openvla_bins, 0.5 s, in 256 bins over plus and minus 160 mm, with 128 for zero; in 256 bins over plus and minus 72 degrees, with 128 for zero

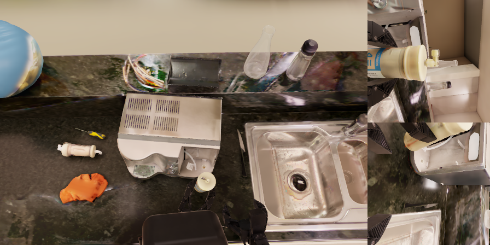R 205 295 1148, -15 -47 87, 99 -14 9, 103. L 75 219 1124, 37 -86 34, 92 38 -4, 56. Camera 1291, 1 -44 -90

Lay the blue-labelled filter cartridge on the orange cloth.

128 128 128 128 128 128 255 39 150 129 118 102 160 88
